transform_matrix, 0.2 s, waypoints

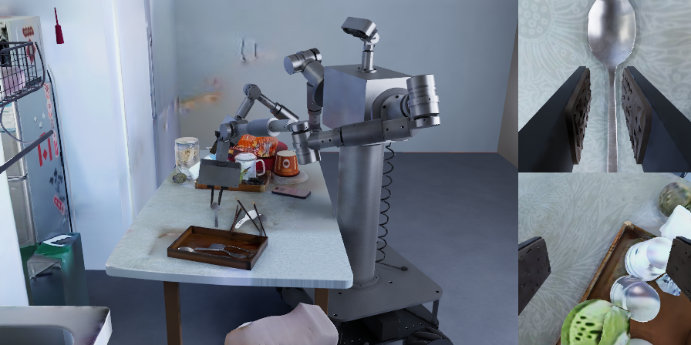R 372 -440 154, 56 0 -83, 1 -100 0, 78. L 447 -201 53, 8 -24 -97, -95 26 -14, 19. Camera 936 1614 847, -32 -88 -34, -94 34 0
right matrix: 0.825 0.012 0.565 0.372 0.011 -1.000 0.005 -0.440 0.565 0.003 -0.825 0.154; gripper: 0.078
left matrix: -0.288 -0.954 0.079 0.447 -0.935 0.262 -0.239 -0.201 0.207 -0.143 -0.968 0.053; gripper: 0.019

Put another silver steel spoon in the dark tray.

right matrix: 0.824 0.013 0.566 0.372 0.012 -1.000 0.006 -0.440 0.566 0.002 -0.825 0.154
left matrix: -0.288 -0.954 0.079 0.446 -0.935 0.263 -0.239 -0.201 0.207 -0.143 -0.968 0.053
